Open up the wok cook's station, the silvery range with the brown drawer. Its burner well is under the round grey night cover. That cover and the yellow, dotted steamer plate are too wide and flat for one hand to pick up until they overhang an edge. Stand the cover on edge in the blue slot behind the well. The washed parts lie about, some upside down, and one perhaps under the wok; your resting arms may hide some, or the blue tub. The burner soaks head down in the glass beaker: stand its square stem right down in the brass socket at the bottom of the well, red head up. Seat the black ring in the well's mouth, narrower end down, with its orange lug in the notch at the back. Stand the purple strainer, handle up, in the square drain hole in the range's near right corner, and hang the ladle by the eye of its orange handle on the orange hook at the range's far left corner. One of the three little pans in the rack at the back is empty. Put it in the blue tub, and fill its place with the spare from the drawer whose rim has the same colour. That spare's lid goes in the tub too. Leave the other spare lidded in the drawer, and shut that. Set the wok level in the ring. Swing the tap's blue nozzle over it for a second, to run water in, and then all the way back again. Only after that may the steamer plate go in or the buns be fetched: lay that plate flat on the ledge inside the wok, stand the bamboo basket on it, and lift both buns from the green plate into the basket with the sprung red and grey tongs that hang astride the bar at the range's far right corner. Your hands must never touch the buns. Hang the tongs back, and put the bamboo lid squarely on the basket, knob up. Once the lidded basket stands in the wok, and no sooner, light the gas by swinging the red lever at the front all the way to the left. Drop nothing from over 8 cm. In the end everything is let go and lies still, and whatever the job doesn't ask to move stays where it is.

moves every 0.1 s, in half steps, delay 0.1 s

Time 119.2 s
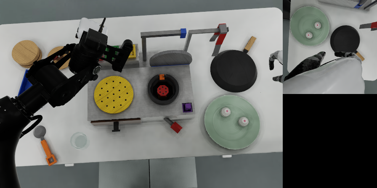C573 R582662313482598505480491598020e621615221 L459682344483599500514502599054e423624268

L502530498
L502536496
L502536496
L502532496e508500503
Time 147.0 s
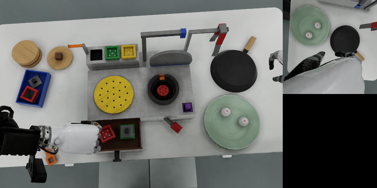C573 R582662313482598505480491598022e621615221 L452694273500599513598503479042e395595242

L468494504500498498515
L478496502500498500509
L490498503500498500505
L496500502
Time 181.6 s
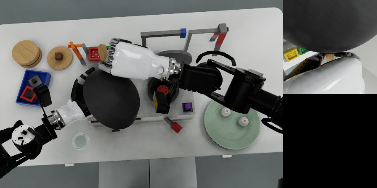C573 R472654318431564535429431486018e581630273 L467661317542449575557579522035e388625241

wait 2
L504494506
L509490513
L515480521
L518476525
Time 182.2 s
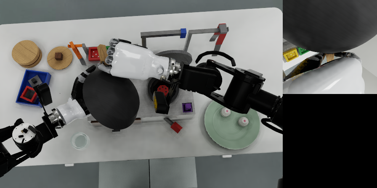C573 R472654317431564535429431486018e581630273 L468660319542449575557579522035e389625242

L518476525
L519480521
L513486515
L509488509
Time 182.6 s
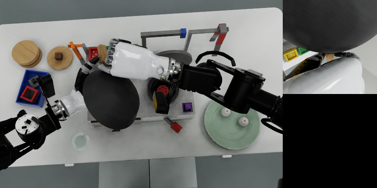C573 R472654317431564535429431486018e581630273 L470657323542449575557579522035e390624244

L506494504500500498466
L504496502500500498466
L504498498500500500486
L504498498500500500486
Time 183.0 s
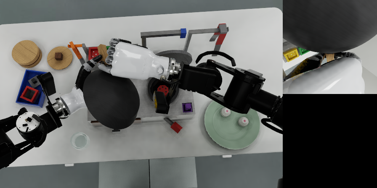C573 R472655318432564535429431486018e581630273 L470656324541449575557579523018e390624244

L504498498500502500486
L504500498
hold
hold
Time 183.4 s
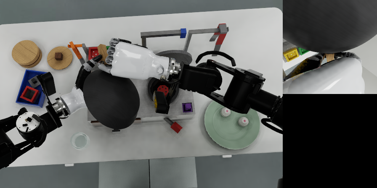C573 R472655318432564535429431486018e581630273 L470655324541449575557579522018e390624244

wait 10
R500500498500500500527
R500500498500500500527
R500500498500500500517
R502504504500500498505 L496498504
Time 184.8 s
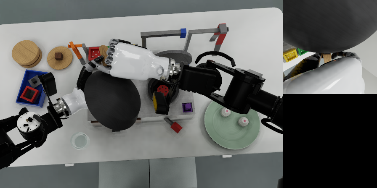C573 R472654317431563535429431485033e581630273 L471656323542449575557579522018e391624245

R502504504 L496498504
L496498502
hold
R508496497
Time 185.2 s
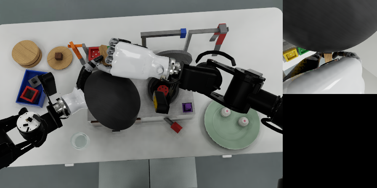C573 R472654318431564535429431485033e582629272 L471656324542449575557579522018e391624245

R517488493
R533478490498504500500
R543472489
R573482495490516497500e571492465 L511498491507504511490
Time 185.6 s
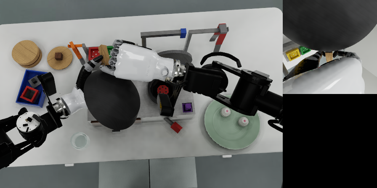C573 R477651314431564534429431487033e588627269 L471656324542449575557579522018e391624245

R598496499480528495500e586490448 L521498481514510523490
R624514501472536492500 L532496472524518536490
R632514503470540492500 L538492467533522544490
R634514505470542492500 L538490467539522549490
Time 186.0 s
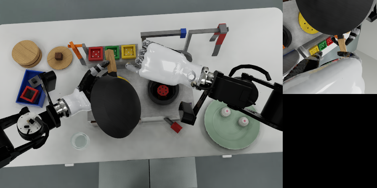C573 R498652313442574536426435516033e603623259 L477655318563450560540587530018e391620245

R634514503470542492500 L538488469541522547490
R634514503472542492500 L536488474541522545490
R636512503472542492500 L536490476543524545490
R634512503470542492500 L537494481543524545490
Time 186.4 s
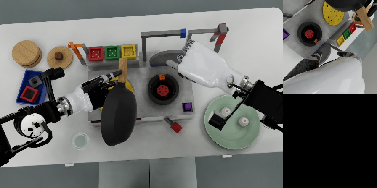C573 R520655313455583533431444546034e613617245 L484654312584460537519585549018e392615246

R634512503470542492500 L539496481543524543490
R634510501472542492500 L543500483545526543490
R636508501472542492500 L543504485547528545490
R632508501470542492500 L545510487545528545490
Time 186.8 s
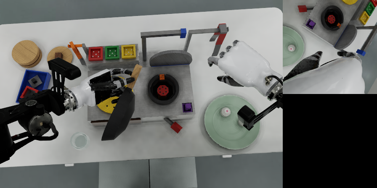C573 R549659313470593522449465578034e619611229 L493655308599487507504565576018e397609250

R632508503472542492500 L547514489543528545490
R624506503474540492500 L551520490543530543490
R620506502474538492500 L553524492543530543490
R588502504482528495500 L555532492541530543490
